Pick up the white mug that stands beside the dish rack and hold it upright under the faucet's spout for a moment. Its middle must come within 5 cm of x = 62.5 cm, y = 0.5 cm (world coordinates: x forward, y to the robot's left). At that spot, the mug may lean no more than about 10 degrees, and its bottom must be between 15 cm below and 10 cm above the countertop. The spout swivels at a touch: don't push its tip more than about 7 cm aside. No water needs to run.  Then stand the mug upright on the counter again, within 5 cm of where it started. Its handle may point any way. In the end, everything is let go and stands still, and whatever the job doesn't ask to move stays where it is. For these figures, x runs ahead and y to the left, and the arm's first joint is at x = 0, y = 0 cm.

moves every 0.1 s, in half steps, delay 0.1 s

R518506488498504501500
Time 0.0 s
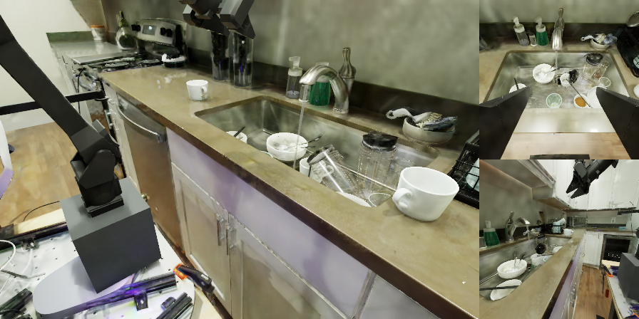C530 R497510411561561550563501422085

R536514475498510501500
R566526454496518505492
R585534439494522506492
R598538429494524506490
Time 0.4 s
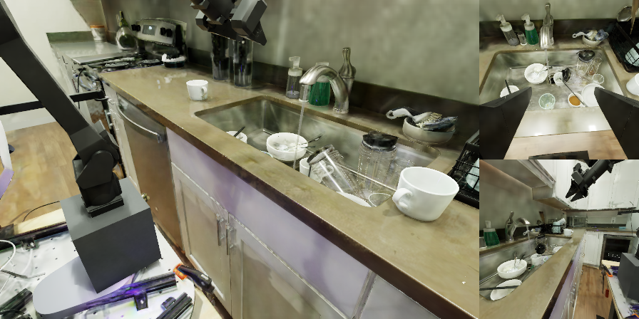C530 R506514405564563544556501417077

R604538428494526506500
R606540427494528506489
R604540428494528506500
R604540428493526504490
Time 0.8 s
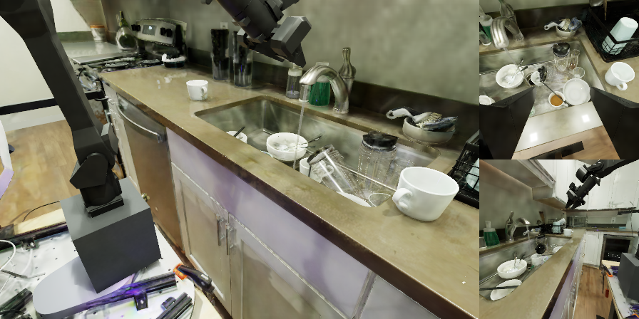C530 R527523390567568529540499408064

R603542426493526504500
R604546428494524506491
R606548432494524506500
R605554437496520505493
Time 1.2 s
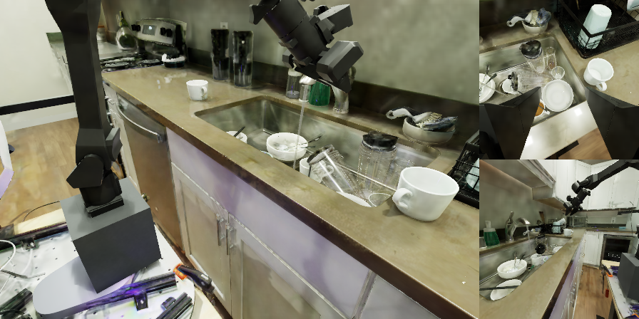C530 R548532376568572514524496403052

R604554440495518503500
R600562449497514502500
R593566457498510501500
R571556472
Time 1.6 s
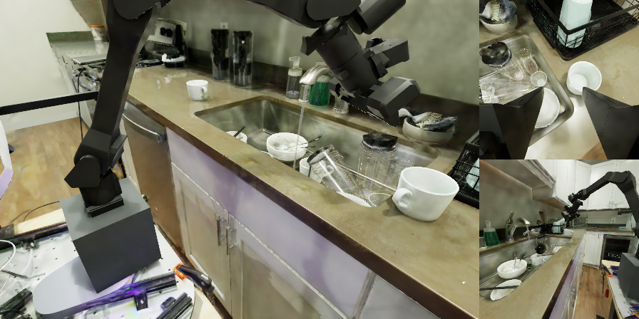C530 R568545364567574504512494401049

R550540483
R526518493
R509506500
hold
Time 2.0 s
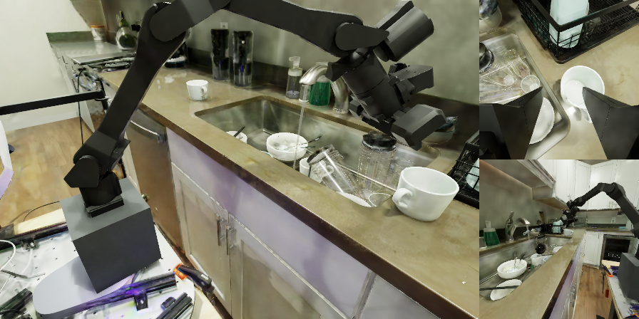C530 R576553361567574502511493401049

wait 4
R508514498
R514530497
R528552496
R534562495
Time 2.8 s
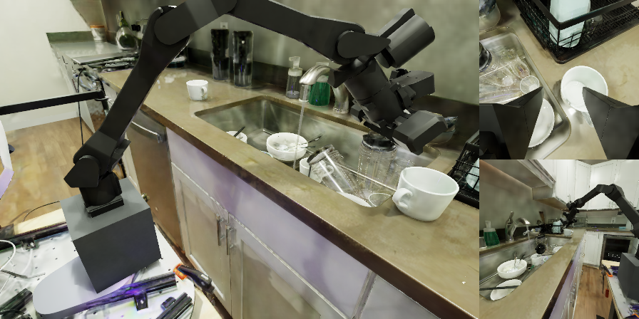C530 R578556360567574502511493401049

R530552497
R525538500
R519524501
R515520503
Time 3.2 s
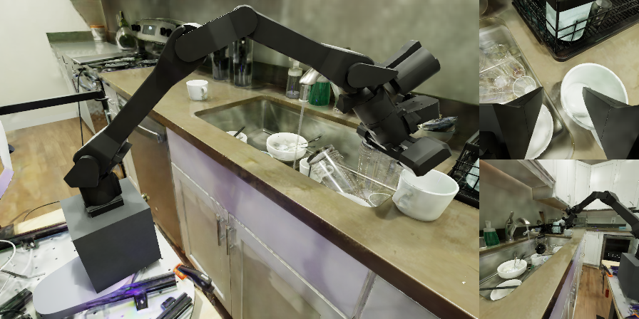C530 R583567360567574502511494401049

R508510502
R504504503
hold
hold
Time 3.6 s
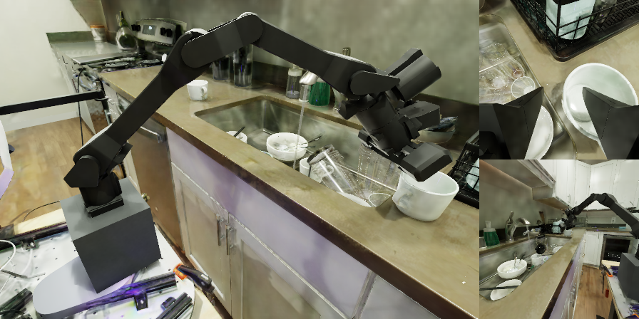C530 R585569360567574502511494401049

hold
R500500500500502500460
R502498499500502500460
R502500499500500500465
R500500500500500500487
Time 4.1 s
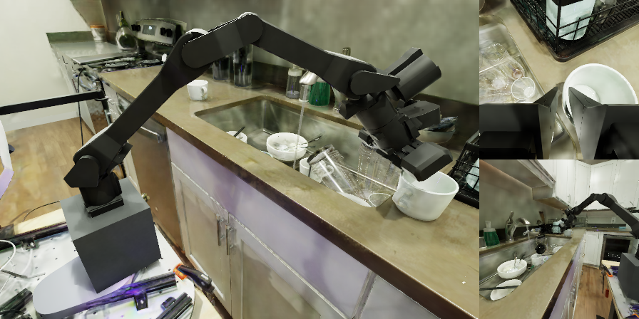C530 R585569360567574502511493401010

R498500501500500500494
R500500500500500500494
R499502498498500501494
R497486499
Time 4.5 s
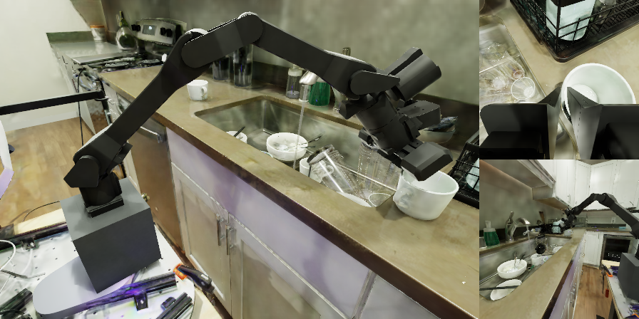C530 R585568360567574502511493401006

R496472500
R484458500
R473450497
R481464499
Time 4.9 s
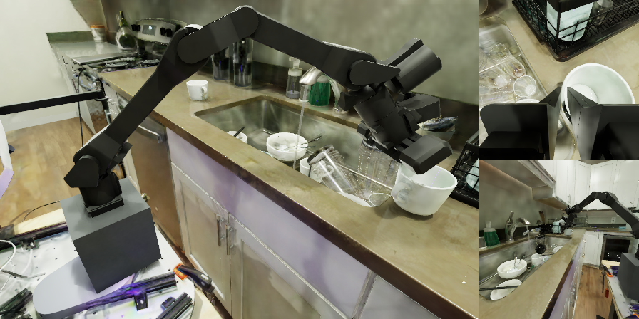C530 R582564360566575502511493401006

R494486501
hold
hold
R502494499
